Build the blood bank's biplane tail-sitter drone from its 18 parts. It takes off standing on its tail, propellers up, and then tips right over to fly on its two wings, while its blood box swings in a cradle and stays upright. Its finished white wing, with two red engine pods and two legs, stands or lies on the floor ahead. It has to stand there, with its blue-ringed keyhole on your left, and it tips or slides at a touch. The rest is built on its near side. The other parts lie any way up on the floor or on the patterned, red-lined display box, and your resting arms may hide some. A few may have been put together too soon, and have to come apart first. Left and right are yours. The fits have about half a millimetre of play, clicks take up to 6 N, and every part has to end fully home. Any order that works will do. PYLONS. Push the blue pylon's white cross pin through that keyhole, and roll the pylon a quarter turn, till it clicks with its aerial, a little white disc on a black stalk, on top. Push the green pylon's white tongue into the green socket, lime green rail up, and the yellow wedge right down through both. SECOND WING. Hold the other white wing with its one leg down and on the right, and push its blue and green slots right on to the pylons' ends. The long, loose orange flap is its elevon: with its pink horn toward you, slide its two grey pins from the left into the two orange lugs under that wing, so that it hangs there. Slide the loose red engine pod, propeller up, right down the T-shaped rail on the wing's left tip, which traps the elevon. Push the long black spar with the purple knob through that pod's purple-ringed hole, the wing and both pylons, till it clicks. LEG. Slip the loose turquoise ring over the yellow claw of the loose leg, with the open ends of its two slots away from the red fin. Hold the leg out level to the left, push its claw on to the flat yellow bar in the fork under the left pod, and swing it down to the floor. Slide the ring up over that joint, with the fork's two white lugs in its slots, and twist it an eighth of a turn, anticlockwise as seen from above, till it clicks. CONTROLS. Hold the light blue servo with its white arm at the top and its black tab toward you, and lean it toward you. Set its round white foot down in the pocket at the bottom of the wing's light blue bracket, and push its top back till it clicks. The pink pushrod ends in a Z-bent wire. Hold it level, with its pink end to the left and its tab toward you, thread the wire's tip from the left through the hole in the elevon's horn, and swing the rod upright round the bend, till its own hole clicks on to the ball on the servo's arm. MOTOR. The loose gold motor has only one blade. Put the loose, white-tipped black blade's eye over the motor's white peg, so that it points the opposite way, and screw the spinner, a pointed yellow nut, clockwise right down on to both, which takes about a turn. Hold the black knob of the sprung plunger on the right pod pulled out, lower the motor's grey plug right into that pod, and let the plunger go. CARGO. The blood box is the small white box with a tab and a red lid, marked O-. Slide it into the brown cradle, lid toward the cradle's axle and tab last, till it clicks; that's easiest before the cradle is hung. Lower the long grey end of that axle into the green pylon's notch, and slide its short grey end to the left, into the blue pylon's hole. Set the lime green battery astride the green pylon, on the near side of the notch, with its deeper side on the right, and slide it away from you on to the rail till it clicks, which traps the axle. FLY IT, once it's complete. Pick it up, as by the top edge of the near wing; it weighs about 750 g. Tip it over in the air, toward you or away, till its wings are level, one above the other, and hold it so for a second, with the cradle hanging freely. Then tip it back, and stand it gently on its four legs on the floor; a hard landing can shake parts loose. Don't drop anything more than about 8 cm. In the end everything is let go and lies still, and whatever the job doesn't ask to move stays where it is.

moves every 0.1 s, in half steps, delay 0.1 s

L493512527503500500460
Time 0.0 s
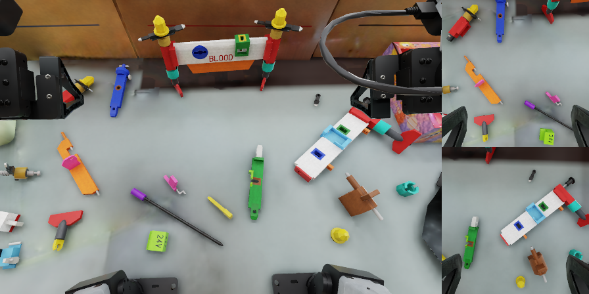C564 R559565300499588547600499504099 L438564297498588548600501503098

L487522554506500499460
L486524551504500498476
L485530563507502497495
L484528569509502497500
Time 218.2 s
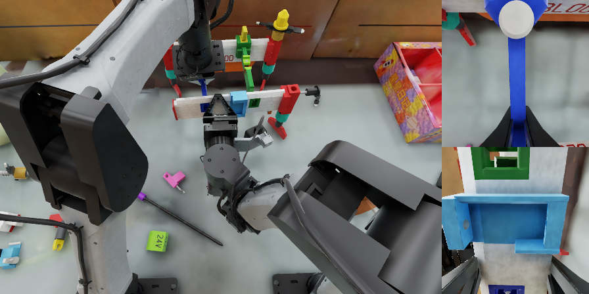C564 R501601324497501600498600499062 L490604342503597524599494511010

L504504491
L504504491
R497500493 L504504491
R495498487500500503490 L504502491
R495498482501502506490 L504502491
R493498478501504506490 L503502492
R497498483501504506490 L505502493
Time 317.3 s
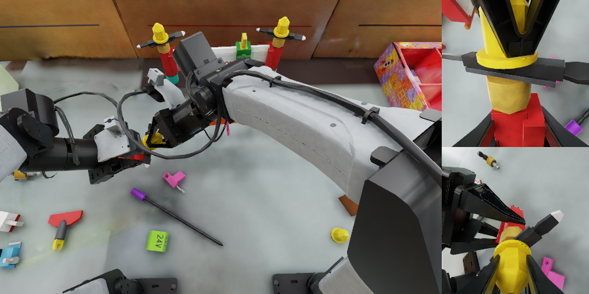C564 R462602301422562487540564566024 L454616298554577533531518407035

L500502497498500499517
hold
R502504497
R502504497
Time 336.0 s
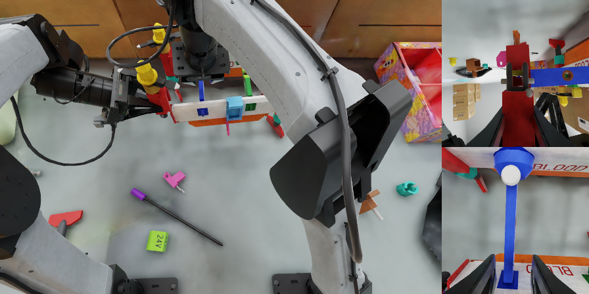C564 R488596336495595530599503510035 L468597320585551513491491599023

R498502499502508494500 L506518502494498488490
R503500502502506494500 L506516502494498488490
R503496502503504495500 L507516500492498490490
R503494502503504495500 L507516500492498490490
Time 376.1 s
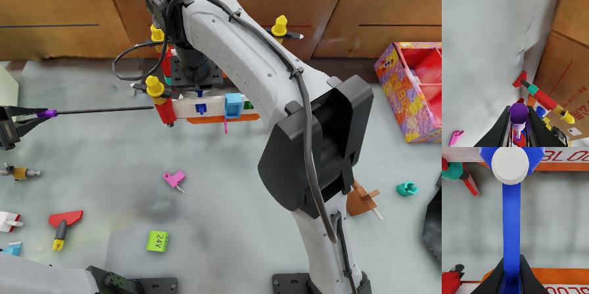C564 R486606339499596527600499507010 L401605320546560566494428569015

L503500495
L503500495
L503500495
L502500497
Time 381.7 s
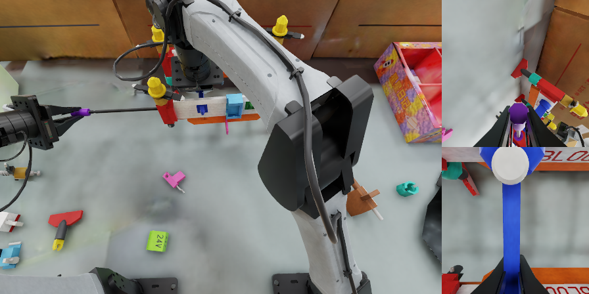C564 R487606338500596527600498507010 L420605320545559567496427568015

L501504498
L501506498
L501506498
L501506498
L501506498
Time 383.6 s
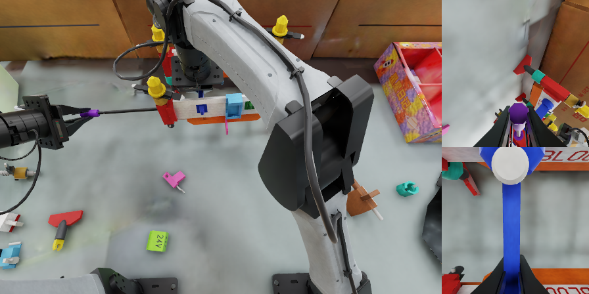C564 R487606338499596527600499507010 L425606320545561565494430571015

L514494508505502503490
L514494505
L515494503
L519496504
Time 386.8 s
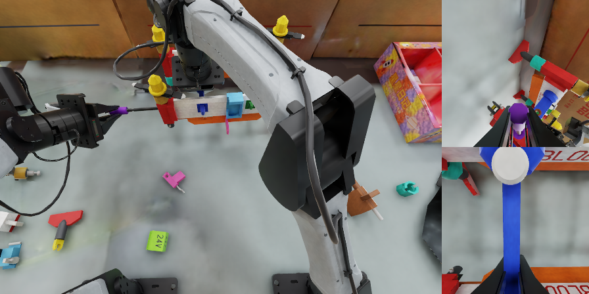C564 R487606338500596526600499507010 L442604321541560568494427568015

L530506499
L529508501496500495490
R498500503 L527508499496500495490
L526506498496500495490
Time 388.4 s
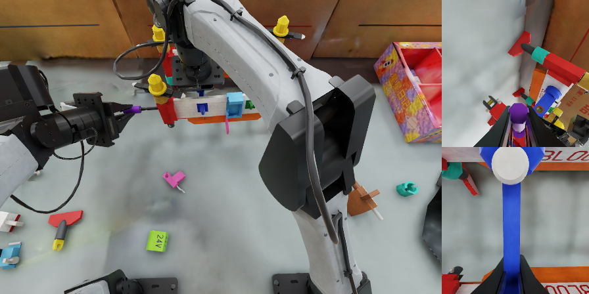C564 R487606338500596527600499507010 L449604322541560568494427568015

L502504497
L502502497
hold
L507502500
L512502501
L517500500
L521500498498498499490
L519500497
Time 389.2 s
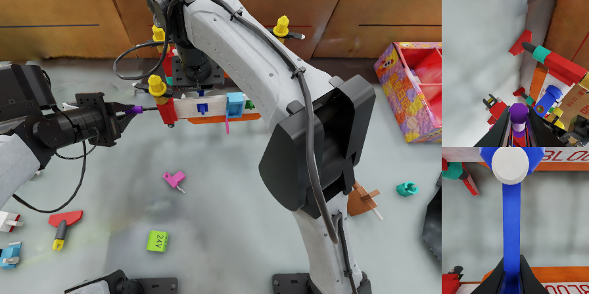C564 R487606338500596527600499507010 L450604322542561568493428569015

L518502495
L520504499
L522504500
L520502502
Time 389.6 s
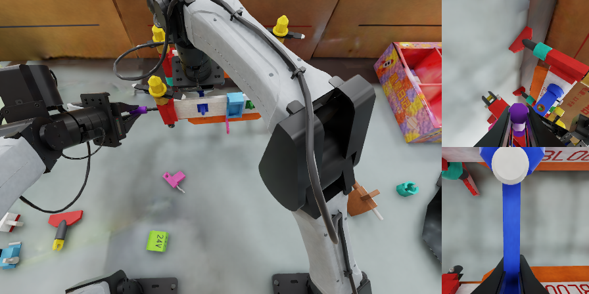C564 R487606338500596526600498507010 L452604322541561568493428569015

L519500501
L518500498
L519500497
L518502498
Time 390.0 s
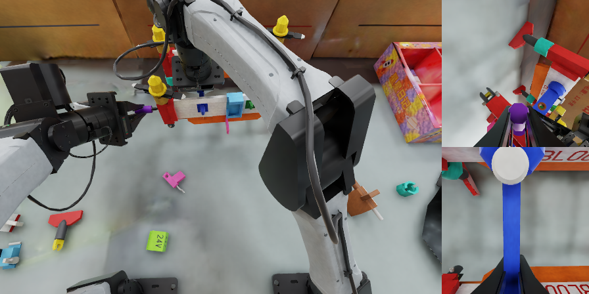C564 R487606338500596526600499507010 L455604322541561568493428569015

L521504498
L522504500
L520504502
L520504499
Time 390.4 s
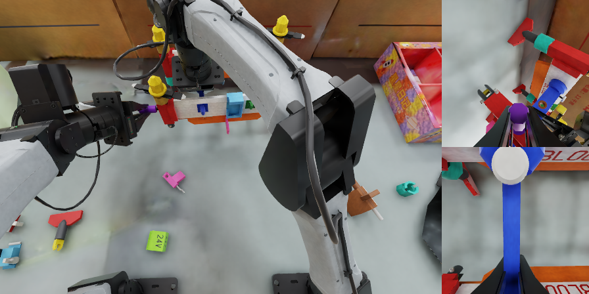C564 R487606338500596526600499507010 L458604322541561568493428569015

L520504499
L514502498
L511502498
L511502498
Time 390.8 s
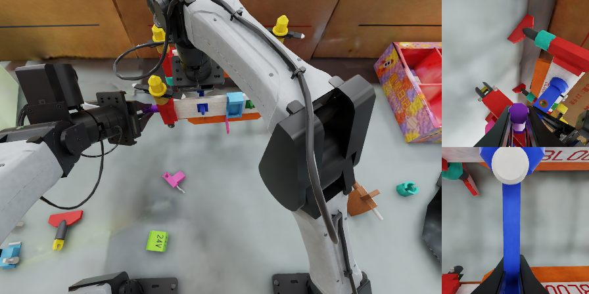C564 R487606338499596527600499507010 L459604322541561568493428569015

L511504498
L509504497
L509504497
L508504499
L508504499
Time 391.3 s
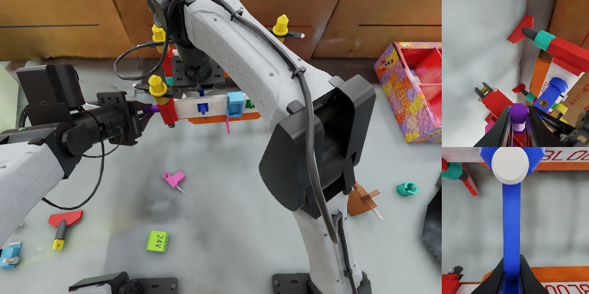C564 R487606338500596527600498508010 L459604322540561569493427568015

L507504497
L505504496
L505504496
L505502496
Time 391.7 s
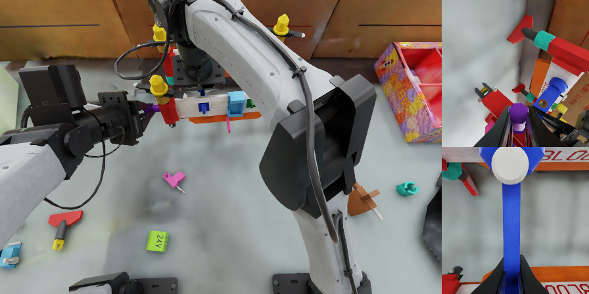C564 R488606339500596527600498508010 L460604323540560569493427568015

L505502496
L504502498
L504502498
L504502498
L504502498
L504502498
L504502498
L502502497
L504502498
L506502499
L510502500
L513502499
L516502499
L516502499
L514502498
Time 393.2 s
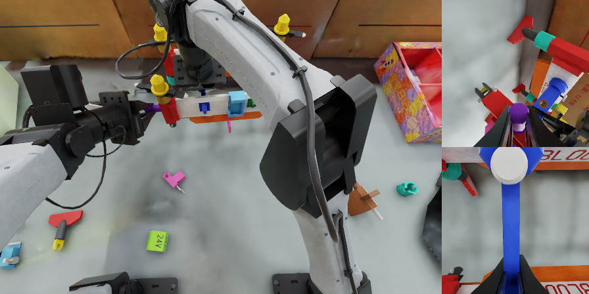C564 R488606339500596527600498507010 L460604323540560569493427568015

R496500499 L512502496
R494500498 L509500497
R494500498 L509502497
R494500498 L509500497
R494500498 L509500497
R494500498 L509500497
R494500498 L509500497
R494500498 L509500497
R494500498 L509502497
R494500498 L509502497
R494500498 L509502497
R494500498 L514502498
R494500498 L516500499
R494500498 L518500498
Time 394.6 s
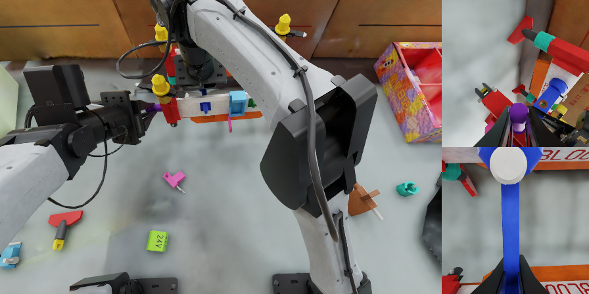C564 R489606339501596527600497506010 L461604323539560569493427568015

R492500497 L519500497
R491500496 L519500497
R490500498 L517500497
R488500496 L515500496
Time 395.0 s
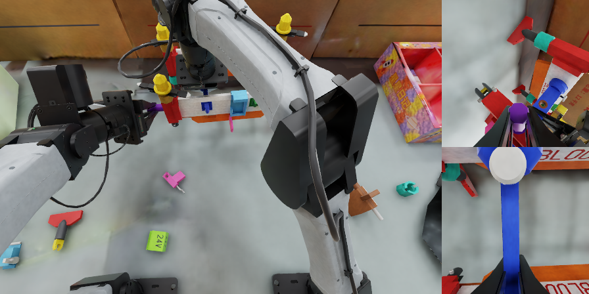C564 R489606339501596527600497506010 L462605323539561569492427568015

R486500495 L515500496
R486500495 L513500495
R486500495 L513500495
R486500495 L513500495500506497490
R486500495 L513500495500504497490
R486500495 L513500495500506497490
R486500495 L513500495500504497490
R486500495 L513500495500504497490
R486500495 L513500495500506497490
R486500495 L513500495500506497490
R486500495 L506500495
R486500495 L502500494500506497490
R486500495 L502500494500506497490
R486500495 L497500493500506497490
R486500495 L492500494500506497490
R486500495 L493500493500506497521
R490500498 L495500494498504496521
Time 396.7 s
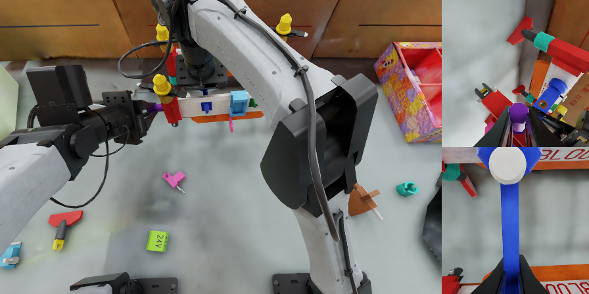C564 R489606339501596527600497505010 L461605323539560569493427568017

R491500499 L496500495500504497517
R507500493496492495491 L483498503
R509500494496492495491 L485498504
R509500494496492495491 L485496504
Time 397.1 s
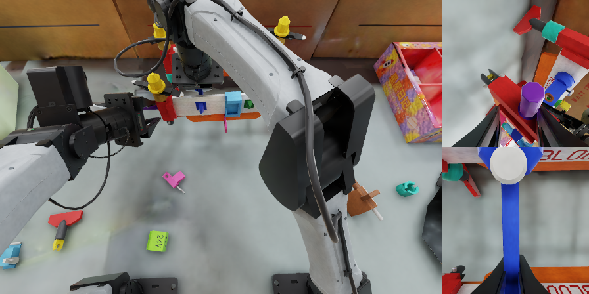C564 R487606340499596528600501503010 L463605322543561567493428569035

R509500494497492493491 L485496504
R509500494496494495491 L487498505
R508500496498494496491 L485498507
R508500496498496496491 L487498508502494504500
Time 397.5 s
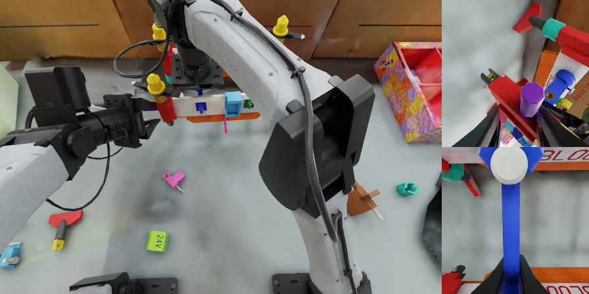C564 R486606339498596528600501504010 L463605321544561566493429570035

R508500496 L487498508502494504500
R508498496 L490498508503494502500
R508498496 L490498508503494502500
R508498496 L490496508
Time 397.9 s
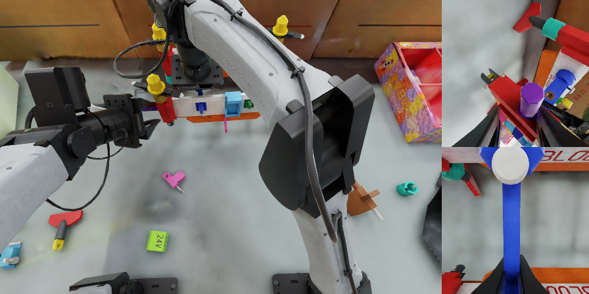C564 R486606339498596527600501506010 L463605321544560566494428570035

R508498496 L490496508
R506498495 L490496508
R505498496 L491496506
R505500496 L493496507
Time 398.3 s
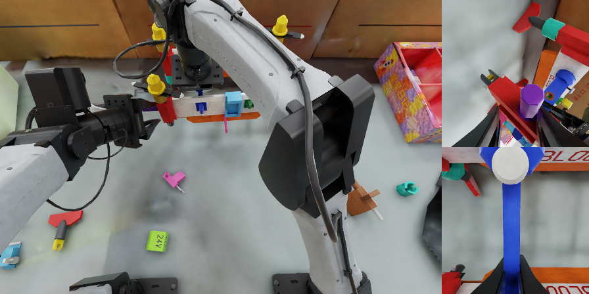C564 R486606339498596527600500506010 L463605321544560566494428569035

R505500496 L494496505
R504502498 L497496505
R504502498 L498496503
R504502498 L499494504
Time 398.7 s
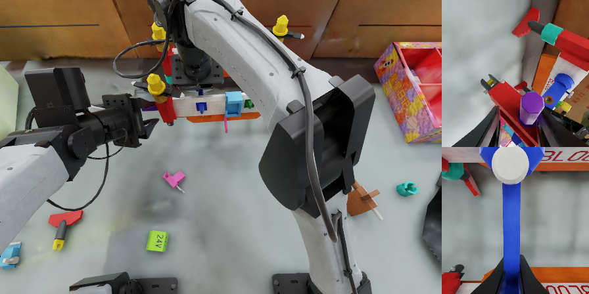C564 R486606339498596527600500506010 L462605322542561567493428569035

R502502497 L500496503
R502502497 L500496503
R504502498 L500496503
R504502498 L502496501
R504502498
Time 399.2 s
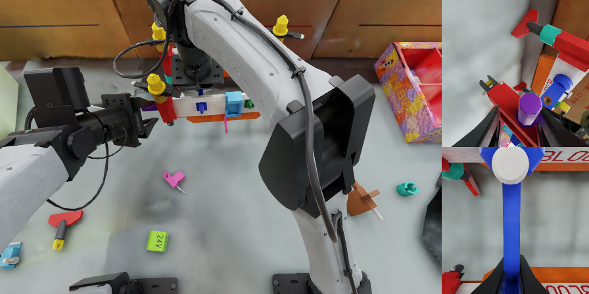C564 R486606339498596527600500506010 L461605322542560568492428569035

R502502497
hold
R502502497
R504502498
R504502498
R504502498
L499488504
L496480509
L490470498
L483468486
L476470468499498502500
L474466460
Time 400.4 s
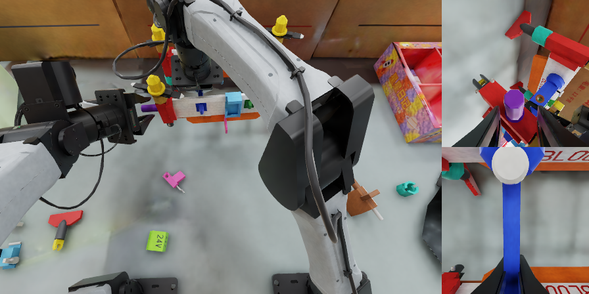C564 R486606339498596527600500507010 L459602322541560569491427568035

L456480469494492501500
L436502480487484498500
L431516486483480496500
L428524484482478495500
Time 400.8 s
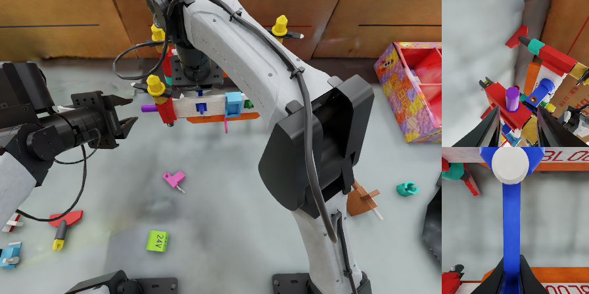C564 R486606339499596527600500507010 L450599318536561571486428568035

L427528483480476493500
L429524482482478495500
L429522480483476493500
L427524476481474492500
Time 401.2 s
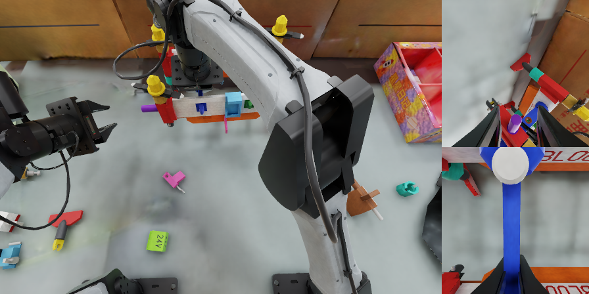C564 R486606339499596527600499507010 L437603316527565571473435571035

L431524474481476492500
L430524471482474490500
L430526464481472489500
L435524464482474490500
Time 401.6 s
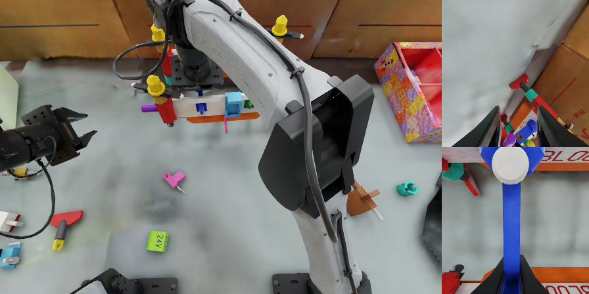C564 R486606339499596527600499507010 L425606312519569569460441570035

L435524460482472487500
L434526454480470486500
L439524455483472486500
L439526450481472485500
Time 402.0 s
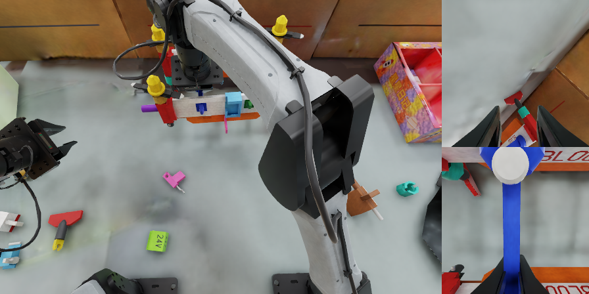C564 R486606339499596527600499507010 L413609306512573568447447566035

L443526446481470485500
L448524449483472483500
L450524443483472483500
L450526438482470480500
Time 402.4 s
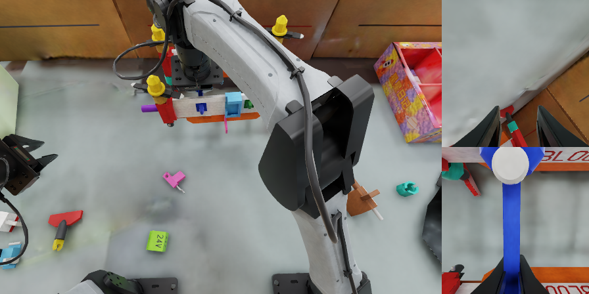C564 R486606339499596527600499507010 L402612298506576565434454560035

L456524440484472481500
L461526436485472480500
L462526432485470480500
L467524435485472480500
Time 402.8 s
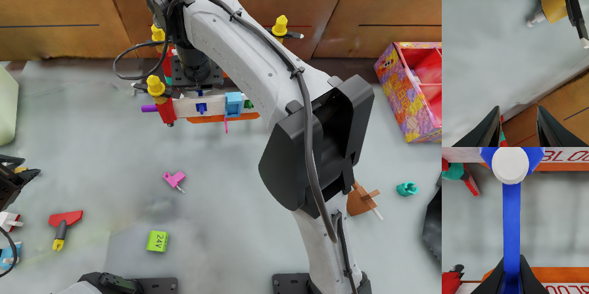C564 R486606339499596527600499507010 L393615289502579562423462551035

L469524432486472478500
L472524429486470475500
L476522432487472476500
L482524429488472475500
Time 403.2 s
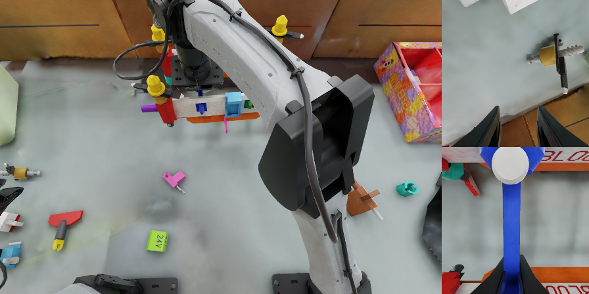C564 R486606339499596527600499507010 L386618279497581559413469539035

L484524425488470475500
L489522432490474476500
L492522428489472473500
L494522425491470472500
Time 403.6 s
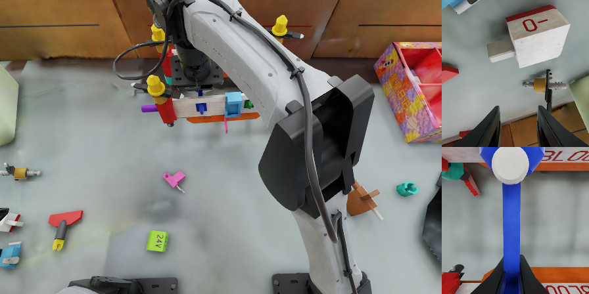C564 R486606339499596527600499507010 L380621268495583556406477525035

L499520431492472473500
L506518436492474473500
L512516445494478474500
L511514449496480475500
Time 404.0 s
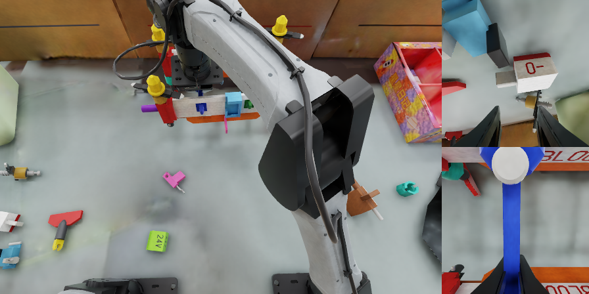C564 R486606339499596527600499507010 L377623257493584553402484511035

L514514456496482475500
L517514465496486478500
L518512471495488479500
L520510475497490481500
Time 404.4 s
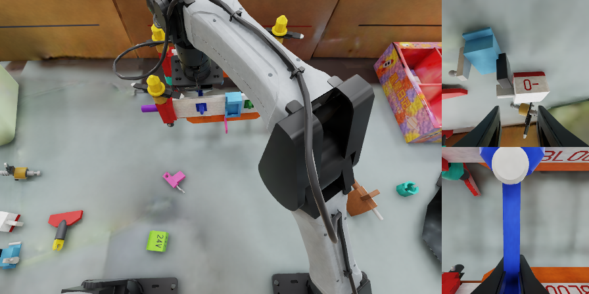C564 R486606339499596527600499507010 L376624251492585552401489503035

L519510477497490481500
L519510477497490481500
L519510477497490481500
L519510479497490481500
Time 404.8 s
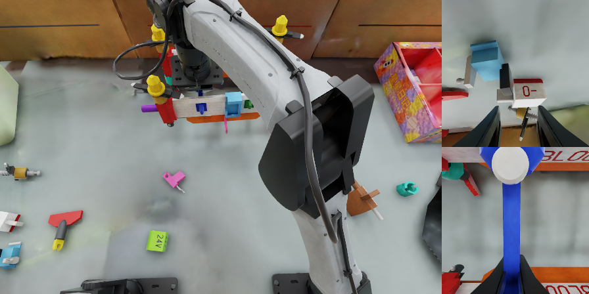C564 R486606339499596527600499507010 L375625247492585552400492499035

L519508487498494482500
L520506492497496483500
L521506495499498484500
L521506495499498484500
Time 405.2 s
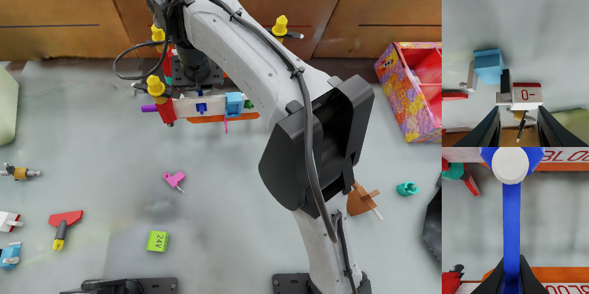C564 R486606339499596527600499507010 L375625246492585551400493496035

L521506495499498484500
L519506497499498487500
L514502498499498492500
L508502499
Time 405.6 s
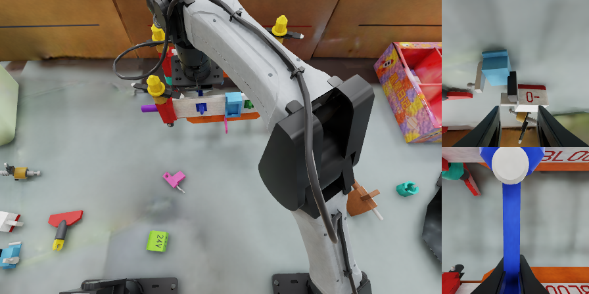C564 R486606339499596527600499507010 L377626245496586551400498496035

L506500499
hold
hold
hold
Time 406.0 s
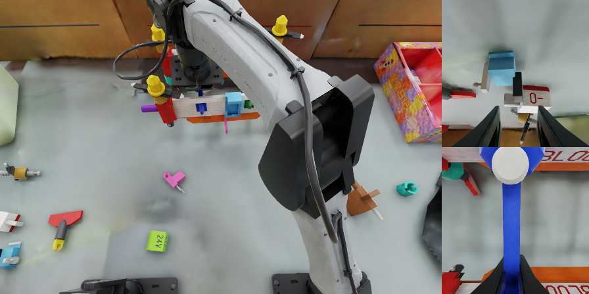C564 R486606339499596527600499507010 L378626245498586551400500495035

hold
L498512506500494500500
L498522510500490500500
L496530512500486500500
L495528514500490503500
L491524516499496504500
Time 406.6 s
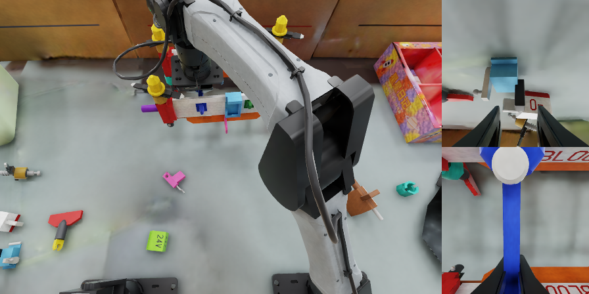C564 R486606339499596527600499507010 L378628245497586551401502490035

L491520516
L493520517
L497524515
L499526516
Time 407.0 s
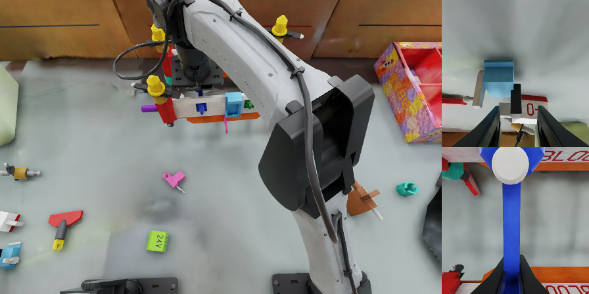C564 R486606339499596527600499507010 L377631247494586550401500488035

L499520512
L500514510
L501510508502502501485
L501510508502502501485
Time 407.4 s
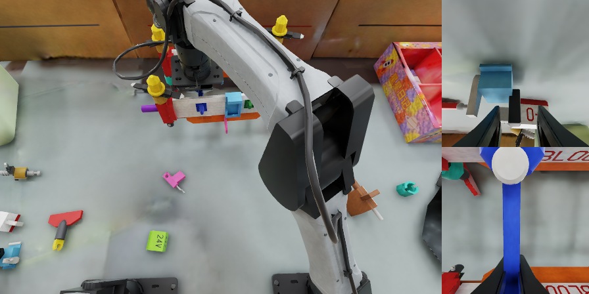C564 R486606339499596527600499507010 L377632247494586550401500487032

L503510509502502501492
L504510508
L503508507
L501504506
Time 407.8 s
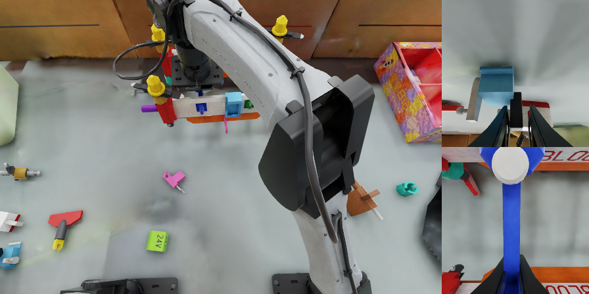C564 R486606339499596527600499507010 L377633248494586550401500487021

L499500504500502500488
L500500503501502498488
L500500503501500498495
hold
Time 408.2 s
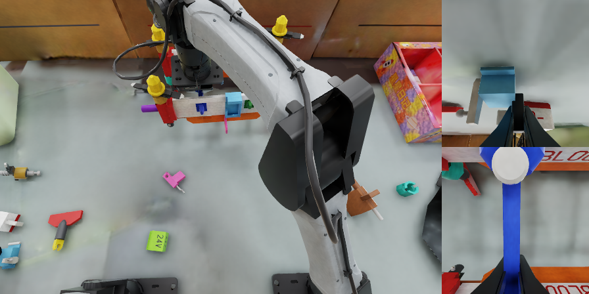C564 R486606339499596527600499507010 L377634248494586550401500488010

hold
hold
L500498500500500500490
L500498500500500500490
L500500500500500500491
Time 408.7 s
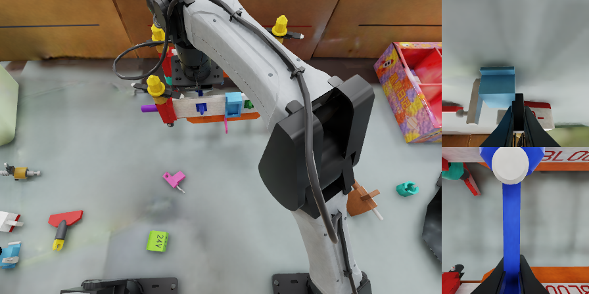C564 R486606339499596527600499507010 L377634248494586551401500488010

hold
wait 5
R500500500500500500531
R500500500500500500531
R499500502500500500522
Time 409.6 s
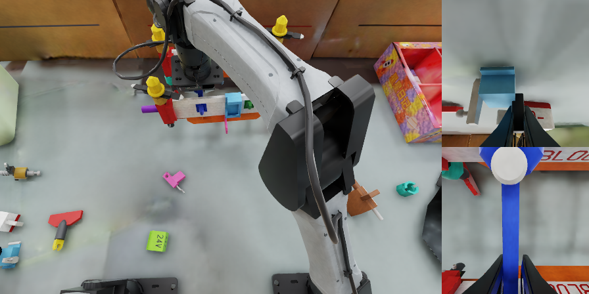C564 R487605338499596527600499507028 L377634248494586551401500488010

R498508503
R498512503
R498512503
R498512503
